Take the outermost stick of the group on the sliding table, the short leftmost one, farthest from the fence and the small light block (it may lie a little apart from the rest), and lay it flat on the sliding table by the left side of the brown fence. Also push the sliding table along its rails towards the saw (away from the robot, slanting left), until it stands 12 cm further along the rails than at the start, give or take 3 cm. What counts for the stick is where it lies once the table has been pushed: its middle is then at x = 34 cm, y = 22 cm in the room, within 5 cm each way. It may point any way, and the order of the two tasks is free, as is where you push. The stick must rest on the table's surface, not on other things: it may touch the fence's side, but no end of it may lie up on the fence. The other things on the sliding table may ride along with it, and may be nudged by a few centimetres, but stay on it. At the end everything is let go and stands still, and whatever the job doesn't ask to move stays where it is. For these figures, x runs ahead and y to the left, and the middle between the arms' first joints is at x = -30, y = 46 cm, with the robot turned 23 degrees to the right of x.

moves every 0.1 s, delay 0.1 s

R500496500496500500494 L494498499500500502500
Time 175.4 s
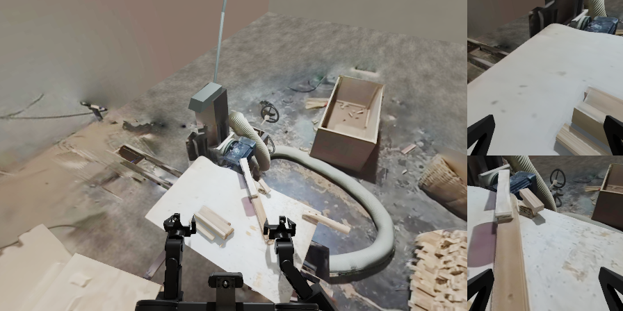C547 R551753385497535594600501503099e599762287 L436749385498534594600503501099e427777276

R499492500491499499494 L487498497499500505500
R495479502489498499490 L477495495500500508500
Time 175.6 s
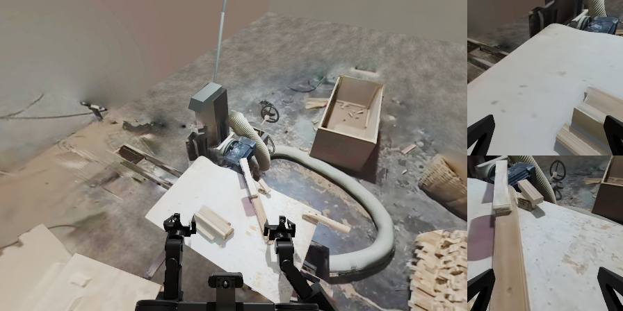C547 R551754384497544590600501502094e599761290 L436749385498535594600504501099e425777276

R494473503488497498494 L467491493500499512500
R488473503487496497490 L463488491500499513500
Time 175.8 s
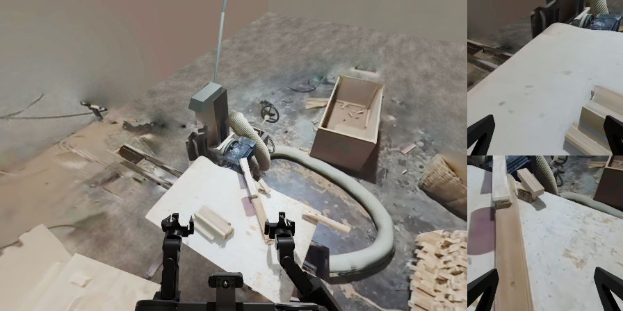C547 R550751384496555583600501504087e599759296 L430748385495534594599511501099e420776276

R485476502486495496493 L466488490500500513500
R478478502487494496490 L465490489500499513500
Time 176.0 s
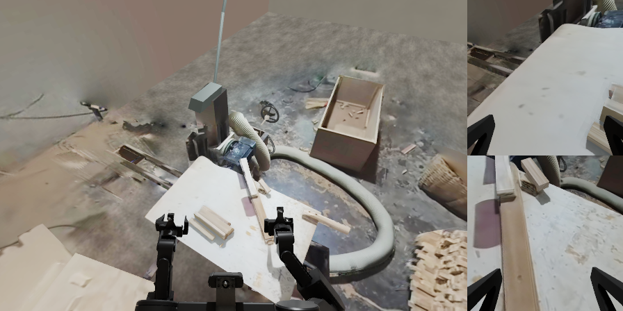C547 R548748384496566575600499506080e599755305 L424745383493533594598519501099e414773274

R473482501486493496494e529417575 L465491489500499513500
R467487501486491495490 L469491490499500512500
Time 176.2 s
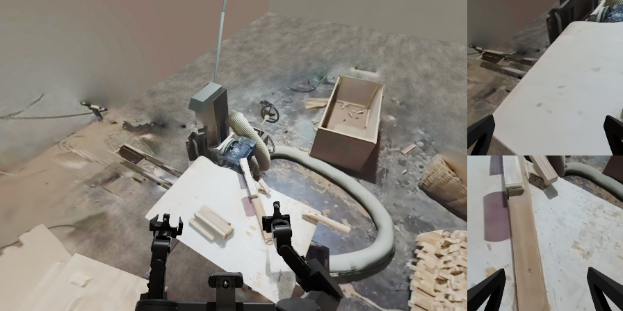C547 R539745383489573567599504512074e602743318 L417744382489533594596527502099e408771272

R477489501486491487493e515380578 L471491491499500511500
R483493501492493490500e498424548 L482493493500500507500
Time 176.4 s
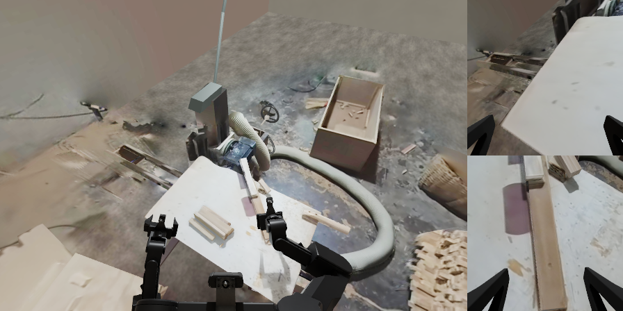C547 R535743382491582557599499516067e605724332 L412742381487533594594533502099e403768271

R476495502496492493494 L488496494500500505500
R470506496490493496494 L491497495500501505500
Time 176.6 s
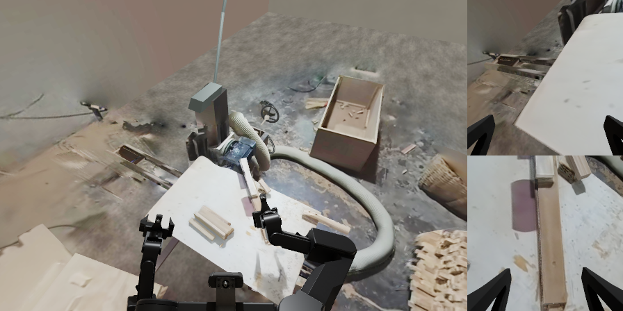C547 R532742382493583555598495521064e603713340 L410742380486532594594535502099e401767270

R463501500491492495500e470470533 L489496495499500505500
R464494505495492495493e468470530 L491498495499499504500
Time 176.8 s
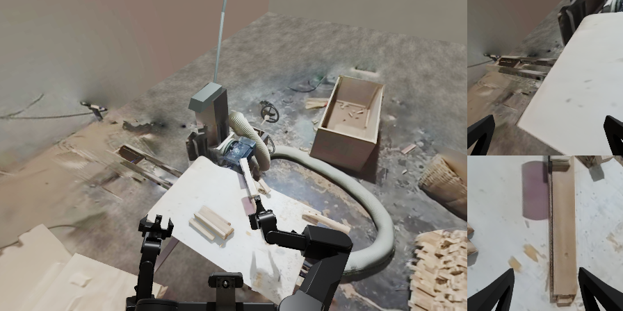C547 R522742380492588546595494529059e596707346 L407741380485531594592538502099e399766269

R466501503495492495493 L497499496
R464505502494491495500 L499500497
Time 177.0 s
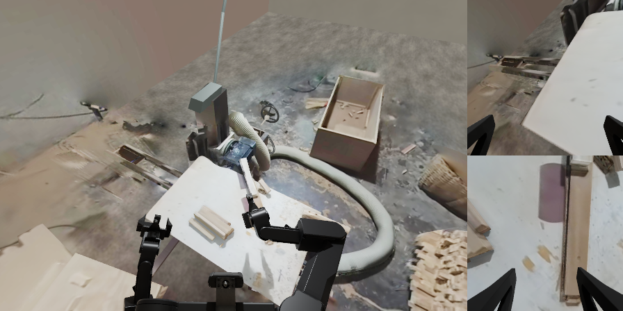C547 R518743381492589544594492533053e592704350 L407741380485531594592538502099e399766269

R475503502496494497500 L499499497
R477501505498496497494 L499499497
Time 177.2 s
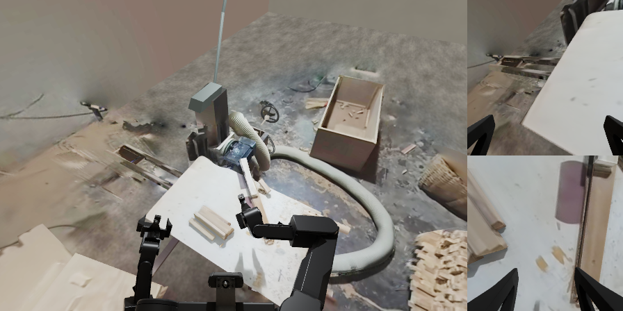C547 R510744380491592539591492540052e586703353 L407741380485531594592538502099e399766269

R472504503496494496494e472480516 L499499497
R462504503496491496500e462478519 L499499498
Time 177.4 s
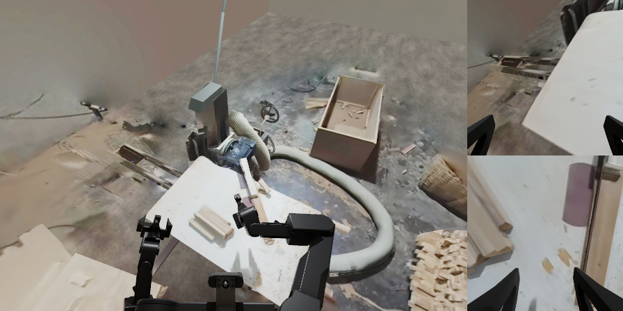C547 R507746379492594534590492543047e582700356 L407741379485531594592539502099e399766268

R473497505500494497500
R478503503498496497500
